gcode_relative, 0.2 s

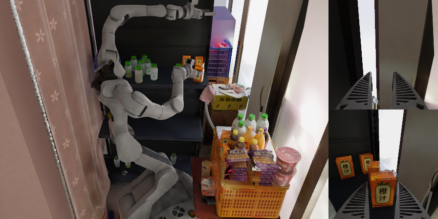R 679 325 675, 75 54 -38, 59 -81 0, 75. L 782 381 1086, 97 17 -16, 17 -98 0, 58. Camera -281 -1383 1661, 31 77 -56, 93 -37 0

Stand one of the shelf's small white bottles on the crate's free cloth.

T1 G91 G1 X-1.9 Y-0.8 Z0.1 A0.0 B0.0 C0.0 S76.7
T2 G91 G1 X0.0 Y0.0 Z0.0 A0.0 B0.0 C0.0 S59.1
